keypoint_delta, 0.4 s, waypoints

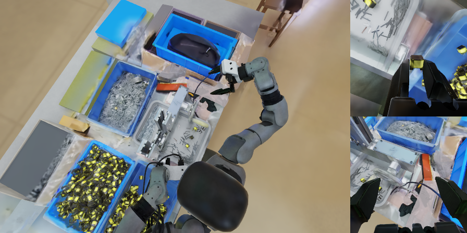R 146 590 302, -81 59 -3, -2 3 100, 82. L -33 732 -32, 12 99 6, 2 6 -100, 18. Camera 853, 0 96 27, 100 0 0

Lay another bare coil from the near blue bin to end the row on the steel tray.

R500500500 L553562549505500509509500495
